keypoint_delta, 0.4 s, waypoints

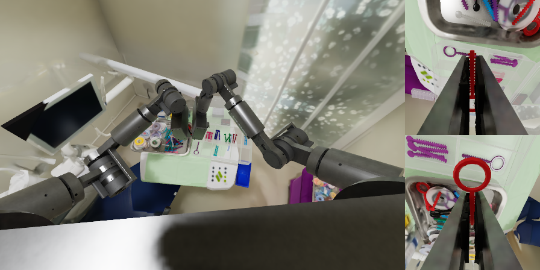R -47 704 448, -22 97 0, 1 0 -100, 6. L -72 707 448, 21 98 0, -1 0 100, 6. Base. Head -5 58. Camera 819, -1 85 53, 100 1 0

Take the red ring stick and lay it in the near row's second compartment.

R500500500500500495500500504 L501500500498500513498500487 B500500500 E501499
